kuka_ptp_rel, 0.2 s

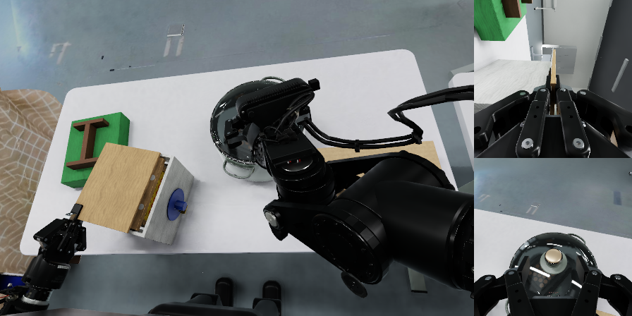R joints 120 -39 -43 118 -45 -17 -28, 455 -125 286, 78 30 -55, 36 -93 0, 65. L joints 48 11 -85 -105 72 -12 -32, 261 290 167, 99 -15 -5, 6 2 100, 7. Camera 166 -195 726, 38 20 -90, 10 -98 -18

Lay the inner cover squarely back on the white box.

R: GRIP(66.5)
L: PTP_REL {A1 -0.60, A2 -0.99, A3 -0.25, A4 1.24, A5 0.98, A6 -0.81, A7 -0.40}
L: GRIP(0.0)
